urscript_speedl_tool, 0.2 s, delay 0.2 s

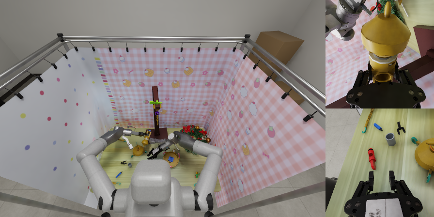R -103 1045 446, -79 51 -35, -22 30 93, 29. L -128 973 606, 97 24 1, -22 90 37, 36. Camera 1173, 1 72 69, 100 -1 0

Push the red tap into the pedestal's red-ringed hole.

speedl(in_tool([-0.027, -0.038, 0.106, -0.13, -0.55, -0.38]), a=5) # right
rq_move(150) # right
speedl(in_tool([-0.001, 0.000, 0.002, 0.00, 0.00, 0.00]), a=5) # left
rq_move(166) # left
